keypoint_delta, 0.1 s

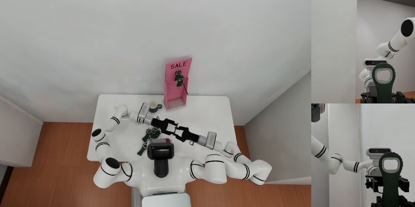R 110 1047 346, -94 -6 34, 34 0 94, 35. L 94 1018 354, 94 0 -34, -34 -3 -94, 49. Camera 1411, -1 89 46, 100 1 0

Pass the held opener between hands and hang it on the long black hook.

R510501498512500534489500467 L481502509499513498501506507
